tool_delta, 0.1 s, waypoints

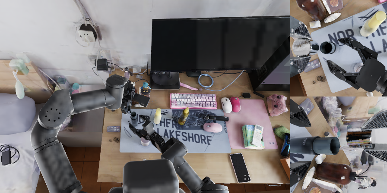R -54 1127 429, -59 42 69, 76 -1 65, 73. L -96 1007 451, 0 100 0, -37 0 -93, 39. Camera 1233, 0 89 46, 100 0 0

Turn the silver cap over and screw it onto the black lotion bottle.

R503498520500500500460 L500500500500500500485
